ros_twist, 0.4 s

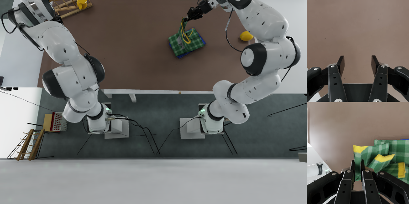R 533 -192 223, -10 69 -72, 28 -68 -68, 12. L 411 577 230, -1 0 -100, 98 -21 -1, 51. Camera -237 15 1139, 25 0 -97, 1 -100 0

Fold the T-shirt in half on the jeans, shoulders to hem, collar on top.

right_twist: {linear: {x: 0.000, y: -0.001, z: 0.001}, angular: {x: 0.00, y: -0.01, z: 0.00}}
right_gripper: {position: 0.000}
left_twist: {linear: {x: 0.000, y: 0.000, z: 0.000}, angular: {x: 0.00, y: 0.00, z: 0.00}}
left_gripper: {position: 0.051}
